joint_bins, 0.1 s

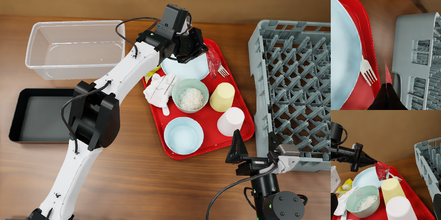R joints -3 0 1 -2 -8 17, 243 -234 200, 99 10 -3, 8 -95 -30, 95. L joints -26 151 136 -28 27 -55, 558 -127 117, 37 -71 -60, 8 -62 78, 1. Camera 27 -31 817, 40 2 -91, 5 -100 0

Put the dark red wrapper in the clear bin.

128 128 128 128 128 128 253 128 129 129 127 128 128 0
